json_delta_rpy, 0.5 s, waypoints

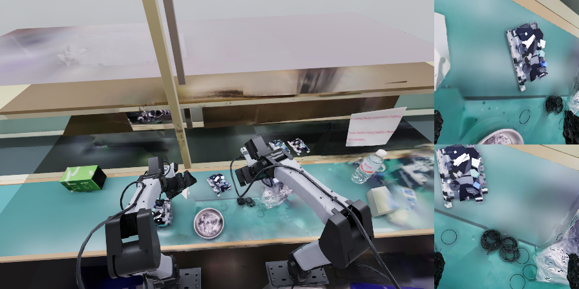R 324 -98 187, 40 14 -90, 30 -95 -1, 94. L 337 174 125, 40 -52 -75, 12 -79 61, 93. Camera -118 49 854, 69 -3 -72, -6 -100 -3

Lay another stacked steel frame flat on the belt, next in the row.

{"right": {"position": {"x": 46.7, "y": 97.2, "z": -97.5}, "rotation": {"roll": 0.6, "pitch": -3.7, "yaw": 6.6}}, "left": {"position": {"x": -95.8, "y": 110.2, "z": -13.6}, "rotation": {"roll": 32.4, "pitch": 3.0, "yaw": -8.0}, "grip": 1.00}}
